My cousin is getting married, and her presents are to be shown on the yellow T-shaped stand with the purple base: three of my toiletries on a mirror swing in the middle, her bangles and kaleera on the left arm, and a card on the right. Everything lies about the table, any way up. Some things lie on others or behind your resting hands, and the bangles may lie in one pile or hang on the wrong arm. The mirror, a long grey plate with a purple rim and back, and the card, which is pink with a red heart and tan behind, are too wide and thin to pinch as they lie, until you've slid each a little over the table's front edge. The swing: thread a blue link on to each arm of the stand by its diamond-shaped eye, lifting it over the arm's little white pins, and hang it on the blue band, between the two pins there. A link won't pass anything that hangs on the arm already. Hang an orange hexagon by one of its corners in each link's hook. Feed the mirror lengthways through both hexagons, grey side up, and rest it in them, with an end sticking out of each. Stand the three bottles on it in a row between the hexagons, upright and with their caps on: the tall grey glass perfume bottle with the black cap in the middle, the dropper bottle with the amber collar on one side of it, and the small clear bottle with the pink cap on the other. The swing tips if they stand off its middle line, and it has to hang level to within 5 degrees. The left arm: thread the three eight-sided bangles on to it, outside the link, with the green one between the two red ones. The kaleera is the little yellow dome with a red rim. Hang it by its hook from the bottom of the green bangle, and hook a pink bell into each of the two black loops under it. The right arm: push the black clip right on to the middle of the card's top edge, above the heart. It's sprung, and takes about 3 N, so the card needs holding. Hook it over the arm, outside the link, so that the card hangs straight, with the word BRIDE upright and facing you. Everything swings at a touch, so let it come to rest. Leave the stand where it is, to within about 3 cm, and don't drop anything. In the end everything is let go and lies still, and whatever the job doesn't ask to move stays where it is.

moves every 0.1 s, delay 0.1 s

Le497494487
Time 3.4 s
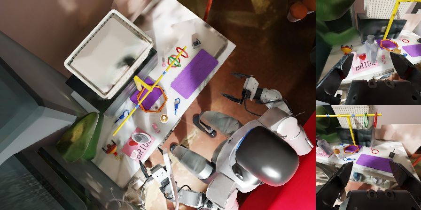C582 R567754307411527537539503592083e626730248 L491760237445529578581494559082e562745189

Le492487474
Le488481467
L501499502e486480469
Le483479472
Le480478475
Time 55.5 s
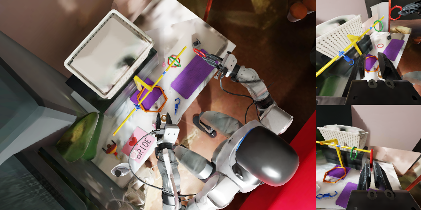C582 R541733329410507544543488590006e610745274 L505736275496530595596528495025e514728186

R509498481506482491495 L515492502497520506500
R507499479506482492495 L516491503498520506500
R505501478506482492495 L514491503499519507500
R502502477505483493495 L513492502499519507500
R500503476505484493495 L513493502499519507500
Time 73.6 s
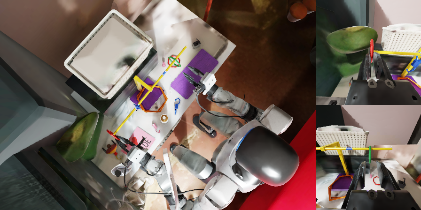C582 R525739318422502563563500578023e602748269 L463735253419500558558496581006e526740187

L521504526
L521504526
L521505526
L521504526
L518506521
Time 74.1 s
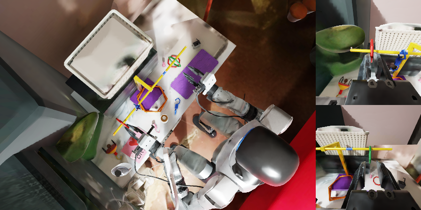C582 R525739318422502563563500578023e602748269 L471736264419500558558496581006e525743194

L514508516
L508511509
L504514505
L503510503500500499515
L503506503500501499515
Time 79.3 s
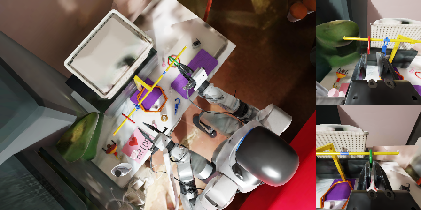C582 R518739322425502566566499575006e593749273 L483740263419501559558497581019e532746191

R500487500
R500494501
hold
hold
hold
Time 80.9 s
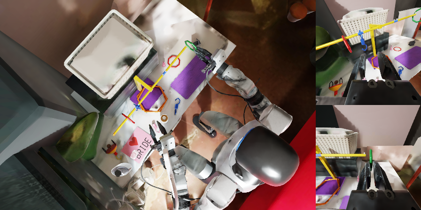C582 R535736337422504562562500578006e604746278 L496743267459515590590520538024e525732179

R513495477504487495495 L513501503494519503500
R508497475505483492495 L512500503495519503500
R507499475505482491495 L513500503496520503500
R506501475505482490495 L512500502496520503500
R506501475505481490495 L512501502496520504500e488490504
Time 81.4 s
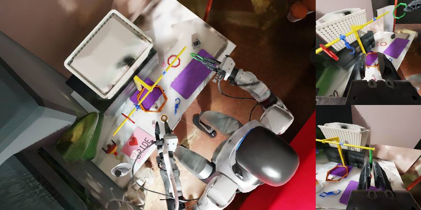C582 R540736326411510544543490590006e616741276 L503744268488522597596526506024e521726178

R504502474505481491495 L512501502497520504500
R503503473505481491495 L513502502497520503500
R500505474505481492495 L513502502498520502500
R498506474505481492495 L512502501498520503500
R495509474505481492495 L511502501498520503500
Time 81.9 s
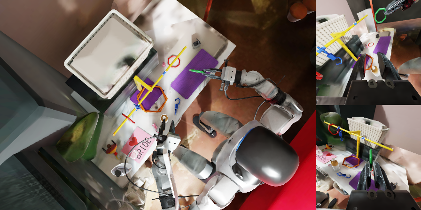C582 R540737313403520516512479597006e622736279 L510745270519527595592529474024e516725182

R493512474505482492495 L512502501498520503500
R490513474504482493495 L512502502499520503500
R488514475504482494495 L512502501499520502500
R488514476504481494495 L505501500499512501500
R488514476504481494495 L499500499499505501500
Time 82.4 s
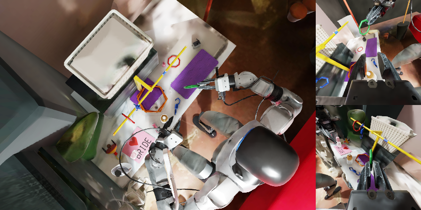C582 R535740300405528488480473594006e620734286 L518746271546530583577532445024e512727188

R490514478504481494495 L496498500
R491513479504481495495 L495496501
R492512482504480495495 L495495501
R493511484504480496495 L495495501
R497509491502487497495 L495495501
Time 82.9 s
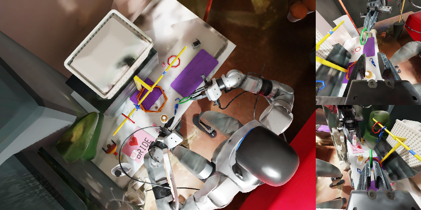C582 R529744289415535461450469581006e613734294 L518747271549532581575532442024e512728189

R499508493502489497495 L495495501
R498506494502489498495 L495495501
R496504495503488499495 L495495501
R499504499501493499495 L496496501
R499503499501494499495 L498497501
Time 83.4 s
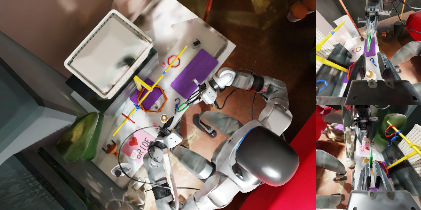C582 R527746283425538445434468568006e607734298 L518747271548532581575533443024e512728189

R498502498501494499495 L498498500
R497502497502493499495 L499498500
R497503497502492499495 L499498500
R498502499501493499495 L499498501
R499502502501497499495 L499498501
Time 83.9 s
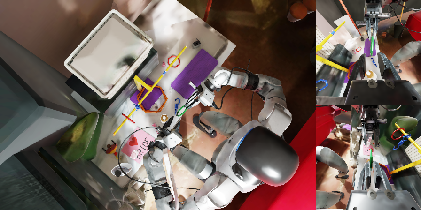C582 R526747280433540437426467558006e603734299 L517747271548532582575533443024e512727189

R500501504 L499498500
R499499504 L499498500
R499498505 L499498500
R499498505 L499498500
R499498505 L499498500
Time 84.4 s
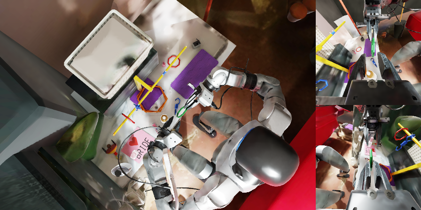C582 R526748280435541436424468556006e602734300 L517747271548532582575533443024e512727189

R499498505
R499498505
R499498505
R499498505
R499498505
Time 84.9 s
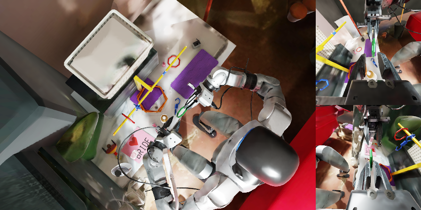C582 R526748280435541436424468556006e602734300 L517746271548531582575533443024e512727189

R499498504
R500499502
hold
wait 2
L504503504500501501500
L508506508501503502500
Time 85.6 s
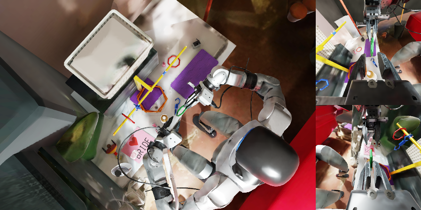C582 R525748281434541436425467557006e602734300 L517746271548531582576533443024e512728189

L508507507500503503500
L506508507499502503500
L505506507
L506506508
L504505505
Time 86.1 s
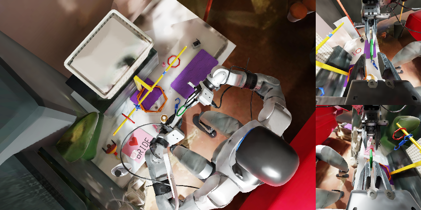C582 R526748281434541436425468557006e602734300 L520748274549531581574534442024e511730192

L505504505
L505504506
L506504507
L505504507
L504503505500500501477
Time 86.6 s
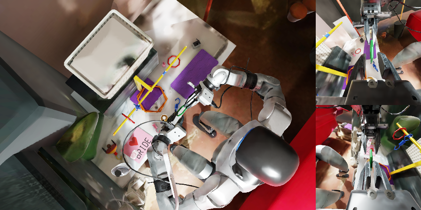C582 R526748281434541436425468557006e602734300 L521749276549531581574534442024e511731193

L503502502500500501477
L502502501500501501490
L502502501
L501502501
L501501501
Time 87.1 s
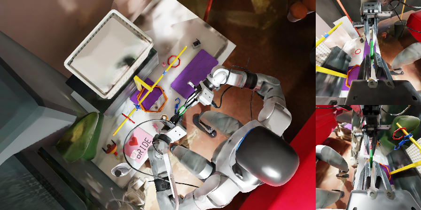C582 R526748281434541437425468557006e602734300 L522749277549531581574534442006e511731194

L501501501
L501502501
L502502501
L501502501
L501501501
L502501501
L501502501
L501502501
L501502501
L501501501
L502501501
L502501500
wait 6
R500500500500500500519
R500500500500500501519
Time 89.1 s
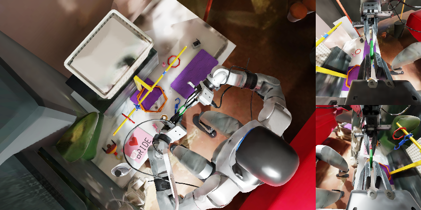C582 R526748281434541437425468557008e602734300 L522749277549531581573535442006e511731194

R499500501500500500513
hold
R500501502
R500501502
R499501502
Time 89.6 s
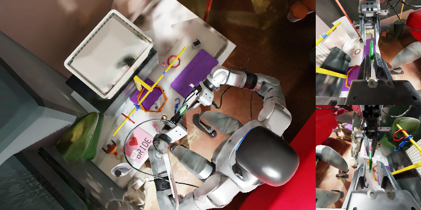C582 R526747280435540436424467556023e602734300 L522750277550532581573535441006e511731194

R507496510
R515492518
R516492522499504498500
R511495522499507497500
R506503524499513494500
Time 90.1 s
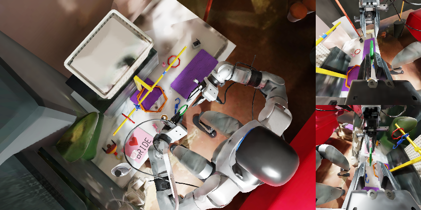C582 R530746285435541437425469558023e605732301 L522750277550532581573535441006e512731194

R503508527499517491500
R500512528498520488500 L495497501500492498496
R498514527498521487500 L491494501500485496496
R497516526498522487500 L489491500500480495496
R498517526498522488500 L488489500501479495496
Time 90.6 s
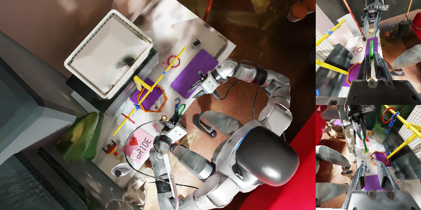C582 R531750294428550452437481575023e608730301 L520749277541531586580533450006e513731192

R499517526498522488500 L485488498501478495496
R498517526499521489500 L483488496502477495496
R498516526499521490500 L480488491502478495496
R498516525499522491500 L478487488503479495496
R499517525498522491500 L474486483504481496496
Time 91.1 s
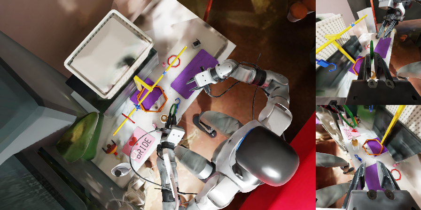C582 R529757304425560473461492592023e607730301 L512745275512527595595526481006e516728184

R499516525498522492500 L471485479505482497496
R499515525499521493500 L469483477506483497496
R500514525500520494500 L469481476507484498496
R501511521500517495500 L473483480506487499496
R501511521500517495500 L471484479506487499496
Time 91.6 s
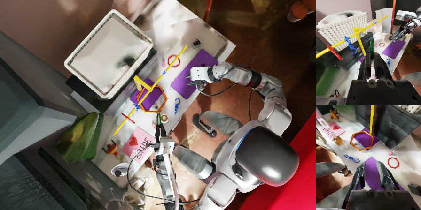C582 R528763311426567492488498599023e603734300 L500740265487522597597521509006e521723176

R501511522500517496500 L469485477505486498496
R501511521500516496500 L471487478505486498496
R502511522501516496500 L471486478505486499496
R501511522501517496500 L469486476505485499496
R502510521501516497500 L472488477504486499496
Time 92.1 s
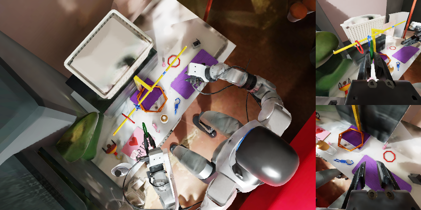C582 R527768317429570506510501600023e599737297 L487735255468516593594516530006e525719172

R502511521501517497500 L471487476505486498496
R502511522502517498500 L469487475505485498496e505492495
R502510520502516498500 L470489476504486498496e503492496
R502511523502518498500 L468491480505484498496
R501513525501520498500 L465493481506481498496
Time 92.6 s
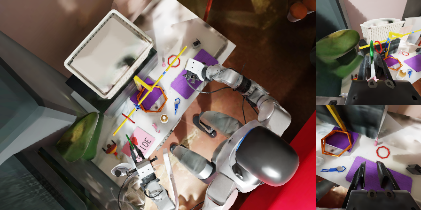C582 R527773324433571522533501594023e594741293 L475730245449511585586510550006e528718170

R501515527501522499500 L465502490507480498496
R502515527502523499500 L469513498506480498496
R502513524503520500500 L476521506504483498496
R502510520503516499500 L483524509501486499496
R502507516503512499500 L487521509499489500496
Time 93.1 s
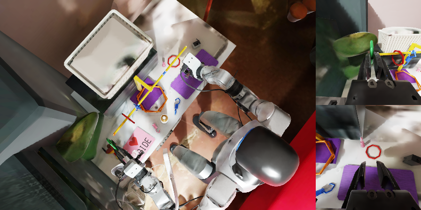C582 R526779333443571541560502580023e586744288 L461730245427501569569499573006e524725175

R500505512503509499500 L491518507499492500496
R500503509502506499500 L494513504498495500496
R499503508502506499500 L497508501498497501496
R499503508502507499500 L499504499497499501496
R498503508502507500500 L500502499
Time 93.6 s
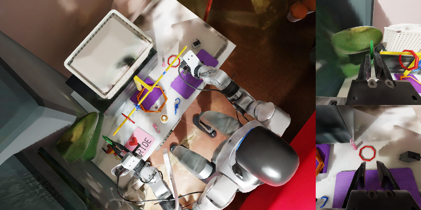C582 R527782337449571549570502571023e583744286 L458735247421502561561496579006e522732181

R499503509502507499500
R498503509502507499500
R498503508502506499500
R499501505502503499500
R498499503
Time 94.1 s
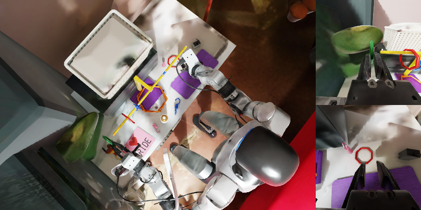C582 R527784340454570555578502562023e580744285 L458735247421502561561497579006e522732181

R497498501
R497498501
R497497501
R497498500
R497498500
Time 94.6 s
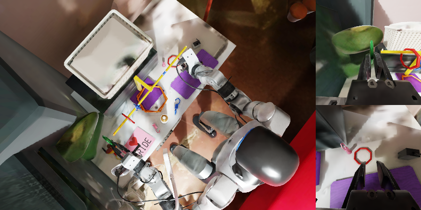C582 R527784340455570555579502562023e579744285 L458735247421502561561499579006e522731181

R497497500502499499500
R497498500
R497497500502498499500
R498497501502498499500
R498498500502498498500
R498498500502499498500
R498498500502499498500
R497498500502498499500
R497498500502498499500
R497498500502498499500
R498498500502498498500
R498498500502498498500
R498499500502499498500
R498498500
R498498500
R497498500
R497498500
R497498500
R497498500 L506500505501496500496
R497498500502498499500 L511500510502492500496
R498498500 L516501517502493500496
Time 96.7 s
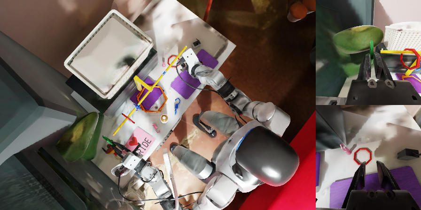C582 R527784341455570556579502561023e579744285 L459735248419502559559498581006e522732182

R498498500 L517502520501495500496
R499498500 L519504522
R499498500 L520505524
R499499500 L516507520
L512508515
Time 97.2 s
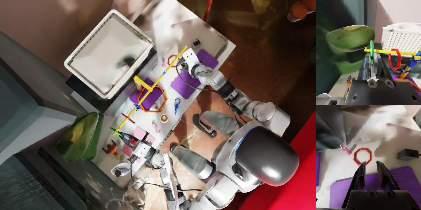C582 R527784341455569556579502561023e579744285 L466736256415501553553497584006e522738187

L507511508
L504514504
L502509502500500500515
L502505503500501500515
L502502503500501500511
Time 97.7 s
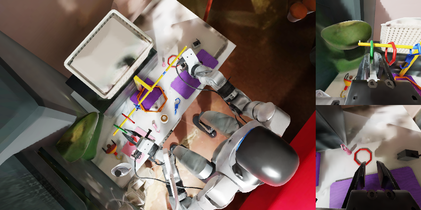C582 R527784341455569556579501562023e579744285 L468740258415501553553498585014e524740190

L502501503
L502501503
L502501503
L502501503
L508501498
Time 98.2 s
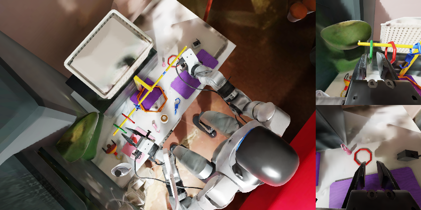C582 R526784341455569556578501562023e579744285 L468740258415501553553498585020e524740189

L514501495
L516499493
L511497497
L509497498
L508499497
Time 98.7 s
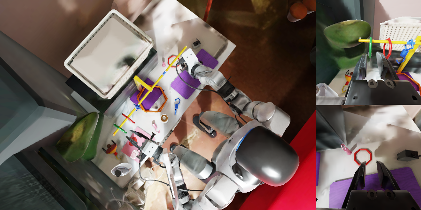C582 R527784341455569556578501562023e579744285 L472740256415501553553498585020e526740187

L509500496
L509499497
L509499497
L509499497
L507500498
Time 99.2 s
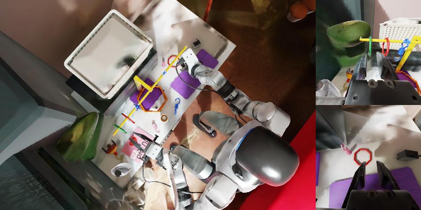C582 R527784341455569556578501562023e579744285 L475740254415501553553498585020e528739185

L505500500
L503500501
L503501501
L503501501
L502501501
L502501501
L502501500
L502501500
L502501501
L502501501
L502501501
L502501501
L502501501
L502501501
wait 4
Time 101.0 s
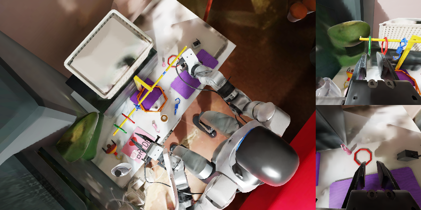C582 R527784341455569556578501562023e579744286 L476740254416501554554498584020e529739184

hold
R494506507
R489513515
R487517517
R490519515
R495518510
R497517506
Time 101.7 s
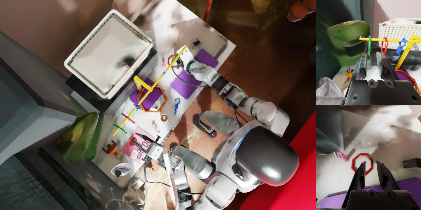C582 R522789346454569556578500563023e574740290 L476740254416501554554498584020e529739184

R498510503
R499505501
R499501500501500500477
R500501500500500500477
R500501499500500500490
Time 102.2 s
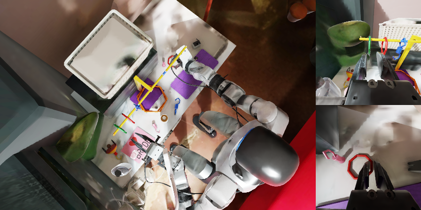C582 R521792347455569557578500563009e571737293 L476740254416501554554498584020e529739184

R499501499499500500493
R499500499499500500493
R500501499499500500493
R499493499
R499487499
R498480499
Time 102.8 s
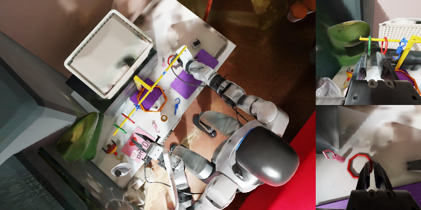C582 R522791347455569556578500563008e571737292 L476740254416501554554498584020e529739184

R496476499
R496483498
R497492498
R498498499
R498500499
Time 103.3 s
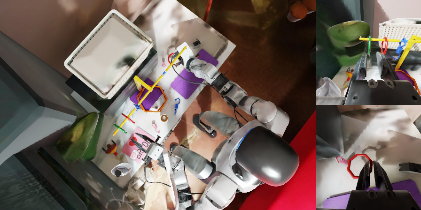C582 R522785348455569557578500562008e573739292 L476740254416501554554498584020e529739184

R498500499
R498500499
R498500499
R498500499
R498499499
R498498499
R498498499
R498498500
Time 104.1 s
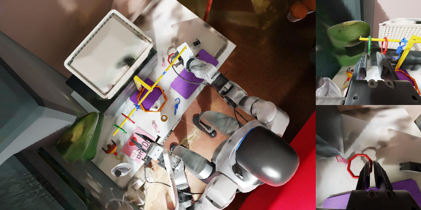C582 R522785347455569556578500562008e574739291 L476740254416501554554498584020e529739184

hold
hold
R503488490501496504493 L510503502503505496505
R507477481501491507493 L519507504505510492505
R505473482501491508493 L519506504505510492500
R498473476501489510493 L519505505505510491500
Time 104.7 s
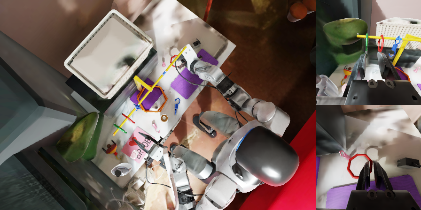C582 R524782344450567554575503566008e579742289 L480742254419503559559493581024e531739182

R498476471501489511493 L522506505505511490500
R498480472500490509493 L520507505505510490500
R494481468500490510493 L519506505505510491500
R492484464500490510493 L519507505505510491500
R493485460500490511493 L521508504504511490500
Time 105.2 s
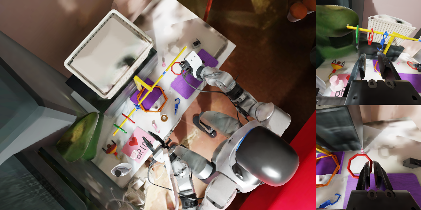C582 R523773332433559546563512576008e587746283 L489745256429508570568480570024e534736178

R491483460500490512493 L522508504504511489500
R491483459500489513493 L523508505504511488500
R491485463500490511493 L522507505504510488500
R492485463500490511494 L523508504503510488500
R492486460500490512494 L524509504503511487500
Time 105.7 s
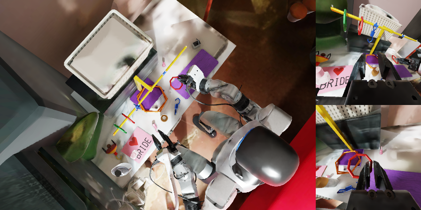C582 R520768315419547535549521585007e594748275 L498748258443513581574466558024e536734175

R494488465500491510494 L521508504503509488500
R493487465500490511494 L523509504503510487500
R493487462500489513494 L528511505502512485500
R497491472500492510494 L522509503501509488500
R496491470500491511494 L523509503501510486500
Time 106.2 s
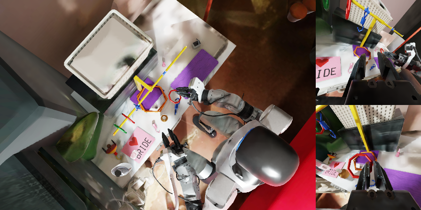C582 R517763300408533522531527591007e599748269 L508751260459518589575451544024e536732173

R497492469500489512494 L526511504501511485500
R499496474499491509494 L522510503500509487500
R500496477499491509494 L522510503500508488500
R501497478499491509494 L522509502500508488500
R501498478499492509494 L522509502500509487500e493496500
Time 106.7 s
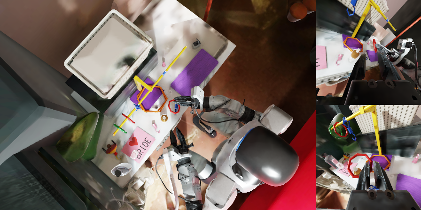C582 R515759290402518508514531594007e602748266 L516754261474522594572439534024e535731173

R502500485500495506494 L515507501500506490500e493496500
R502501487500495505494 L509505500500503494500
R502500487499495505494 L504504499499500496500
R502501488499496504494 L502503499
R502501489499497504494 L502503499
